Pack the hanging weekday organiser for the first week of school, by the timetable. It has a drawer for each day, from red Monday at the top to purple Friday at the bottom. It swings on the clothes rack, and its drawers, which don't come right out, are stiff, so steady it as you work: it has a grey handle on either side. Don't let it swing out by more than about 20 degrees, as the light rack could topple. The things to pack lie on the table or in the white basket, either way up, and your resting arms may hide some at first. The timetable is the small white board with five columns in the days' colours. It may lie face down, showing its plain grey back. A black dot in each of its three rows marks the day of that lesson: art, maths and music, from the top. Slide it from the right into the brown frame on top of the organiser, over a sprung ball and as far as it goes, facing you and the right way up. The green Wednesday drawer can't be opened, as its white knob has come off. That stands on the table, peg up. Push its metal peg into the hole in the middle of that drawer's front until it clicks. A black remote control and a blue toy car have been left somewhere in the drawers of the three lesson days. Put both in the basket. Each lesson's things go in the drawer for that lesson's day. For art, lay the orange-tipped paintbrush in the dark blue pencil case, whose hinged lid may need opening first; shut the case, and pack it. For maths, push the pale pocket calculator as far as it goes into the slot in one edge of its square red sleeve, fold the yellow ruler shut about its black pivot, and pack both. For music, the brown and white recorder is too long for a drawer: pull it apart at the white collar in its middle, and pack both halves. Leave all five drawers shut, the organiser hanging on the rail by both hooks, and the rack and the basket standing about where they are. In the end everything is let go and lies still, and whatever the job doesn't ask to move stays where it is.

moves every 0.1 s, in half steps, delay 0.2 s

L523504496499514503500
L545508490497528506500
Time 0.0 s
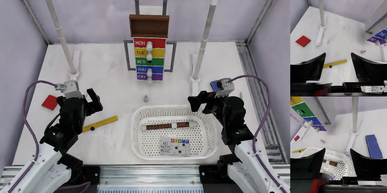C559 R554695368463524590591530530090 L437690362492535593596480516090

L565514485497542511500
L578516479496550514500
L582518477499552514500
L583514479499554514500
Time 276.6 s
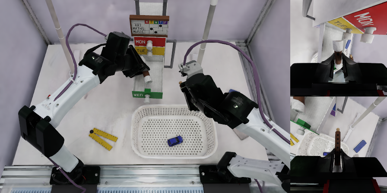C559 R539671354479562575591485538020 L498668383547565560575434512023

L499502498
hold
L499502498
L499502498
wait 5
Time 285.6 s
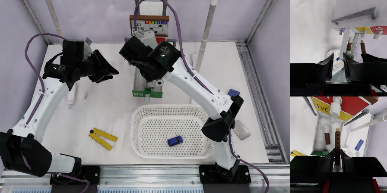C559 R510662375509569571595472515020 L467671380550562561572432510031

R490530515513496511490
R483502531516496519490
R485490541516496519490
R491486547514496515490
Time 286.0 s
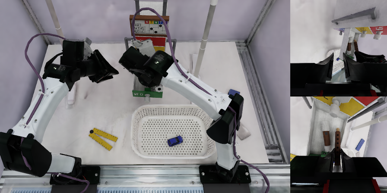C559 R510672375513570570593467516020 L467671380549562561573432510031

R500492547512498512490
R504498535507496508490
R501502518510494506490
R494504506515492505490
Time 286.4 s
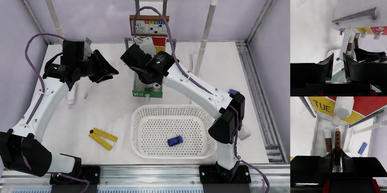C559 R508673381509567574595472514020 L467672380549562561573432511031

R496506500519494505490
R496492505525496506490
R495482503521494508490
R495484503520494507490
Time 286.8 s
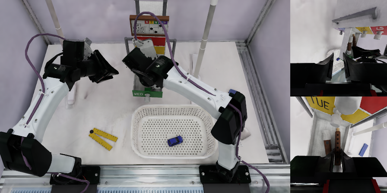C559 R509678383509564577595471512020 L467672380549562561573432511031

R495486503520496507490
R498488501520496507490
R498490501520496507490
R498486501516496507490
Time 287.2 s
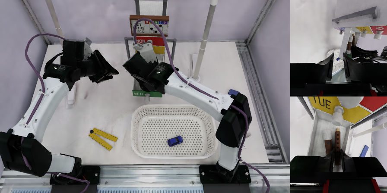C559 R508679383509558581595471511020 L467672380549562561573432511031

R497484499510494506490
R498484497506494503490
R500486496504494502490
R501486495504496502490
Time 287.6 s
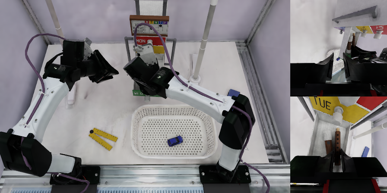C559 R508680384508553584596472509020 L467672380549562561573432511031

R501486495504496502490
R501488495504496502490
R502486496
R502490499
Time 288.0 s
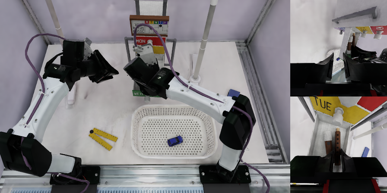C559 R508679384507553585595472510020 L467672380549562561573432511031

R498496501
R498504501
R498508501
R500508500
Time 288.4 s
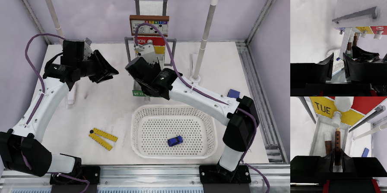C559 R508677383505551586596473510020 L467672380549562561573432511031

R500508500
R500508500
R500506500
R498506501
R498506501
R498506501
R498506501497500499514
R498506501497500499508
R498504501497500499507
R498504501
R498504501
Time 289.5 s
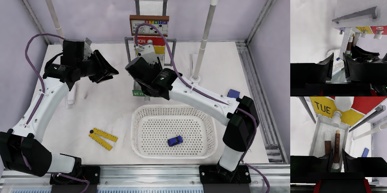C559 R508677383505551586596473510029 L467672380549562561573432511031

R498504501
hold
R497490502495500503500 L501500509509508504507
R493480504492500507500 L503500517518516510507
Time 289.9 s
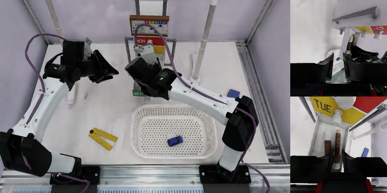C559 R508678383506552585595472511028 L467672380549562561573432511031

R493474504490500506500 L505498527527524514506
R498478501487500505500 L507490535534530515500
R507488496485502502500 L509484539540532513500
R509492492482502501500 L509478539542532512500
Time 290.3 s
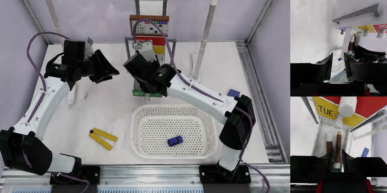C559 R506675384504554584596473512028 L467673382549562561576435505037

R507492484484500500500 L507474540545530513500
R505488476484500500500 L506476541543530514500
R505488474487500501500 L506478541543532514500
R504486472487502501500 L504478542543532514500
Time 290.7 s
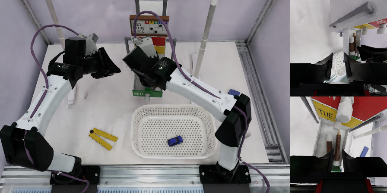C559 R507672383504559580596474514028 L468673386554557562579441486037

R505484474488502500500 L506476541545532513500
R503482473490502499500 L506472541545530513500
R503476473492500498500 L507468540547530512500
R503470470494500497500 L507470540544530511500
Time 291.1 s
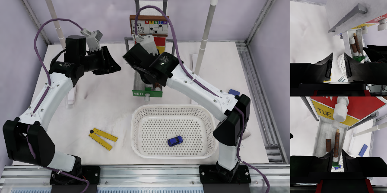C559 R508670381505563578596475514028 L468673390558553563580448470037

R506466471 L506470538544530511500
R510466469498502497500 L505470536541528511500
R511472463501504497500 L507464535543528510500
R508476458505506497500 L507460535543526510500
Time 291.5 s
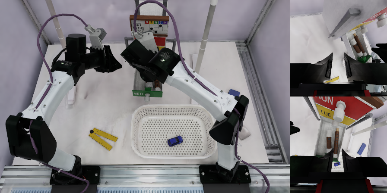C559 R508664378505564576596475515028 L469673394563547562578460451037

R507480456511506498500 L507458535543526510500
R508476458514508501500 L507456535542526508500
R510478466521510504500 L505454536544524507500
R518480471525512506500 L505450536544524507500
